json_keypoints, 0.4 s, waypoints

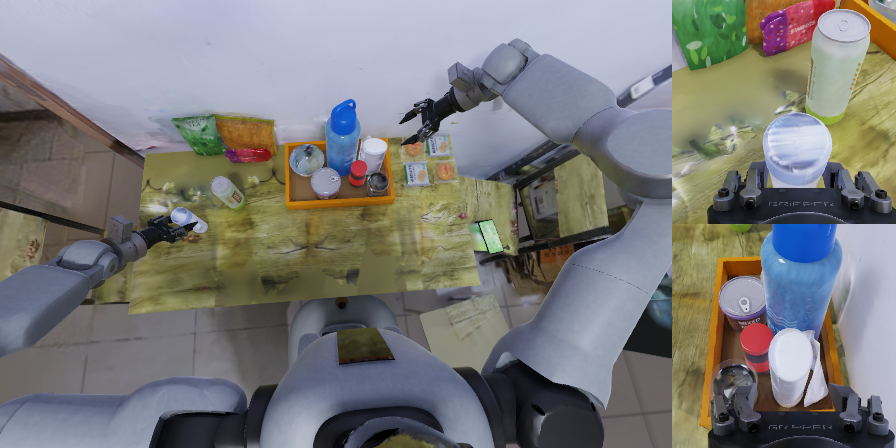R 613 -205 233, 5 57 -82, 100 -8 0, 69. L 436 477 110, 54 -33 -77, -53 -85 -1, 50. Camera 160 34 957, 25 -3 -97, -8 -100 1
{"right": {"points": [607.4, -273.6, 331.4, 568.4, -201.4, 233.1, 657.5, -208.2, 233.4]}, "left": {"points": [370.5, 516.6, 202.1, 417.2, 447.2, 109.4, 454.0, 506.2, 109.8]}}

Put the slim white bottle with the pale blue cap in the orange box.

{"right": {"points": [607.3, -273.3, 331.4, 568.4, -201.1, 233.2, 657.3, -207.9, 233.4]}, "left": {"points": [380.2, 360.6, 228.7, 417.1, 285.8, 136.7, 459.2, 333.5, 136.8]}}
